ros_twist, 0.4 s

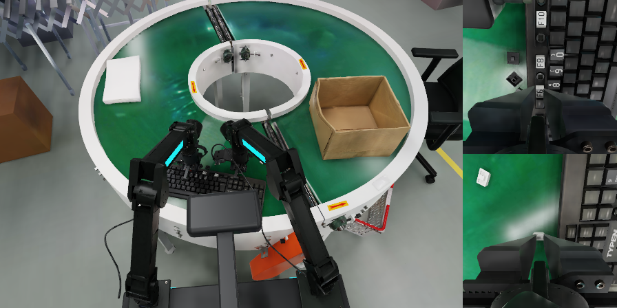R 428 -53 19, -1 -1 -100, -96 28 0, 10. L 434 124 35, 4 -1 -100, -97 25 -4, 9. Camera -143 -8 961, 57 -1 -82, -6 -100 -3

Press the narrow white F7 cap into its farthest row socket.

right_twist: {linear: {x: -0.002, y: 0.001, z: 0.000}, angular: {x: 0.00, y: 0.01, z: 0.00}}
right_gripper: {position: 0.009}
left_twist: {linear: {x: 0.000, y: 0.001, z: -0.007}, angular: {x: 0.00, y: 0.00, z: 0.00}}
left_gripper: {position: 0.000}
